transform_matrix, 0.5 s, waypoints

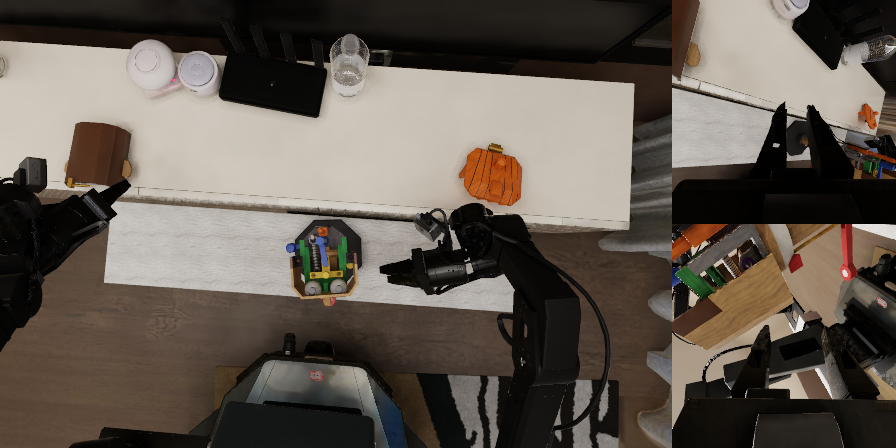R 336 -132 116, -26 92 -30, -36 -38 -85, 45. L 450 325 190, 66 -33 -67, 24 -75 61, 20. Camera 384 -34 870, 5 1 -100, 8 -100 -1
right matrix: 0.894 -0.363 -0.261 0.336 0.113 -0.382 0.917 -0.132 -0.433 -0.850 -0.301 0.116; gripper: 0.045
left matrix: 0.709 0.245 0.661 0.450 0.568 -0.753 -0.331 0.325 0.417 0.611 -0.673 0.190; gripper: 0.020

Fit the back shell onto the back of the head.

right matrix: 0.894 -0.364 -0.261 0.336 0.113 -0.381 0.918 -0.131 -0.433 -0.850 -0.299 0.116; gripper: 0.046
left matrix: 0.782 0.062 0.620 0.420 0.104 -0.994 -0.032 0.494 0.614 0.089 -0.784 0.107
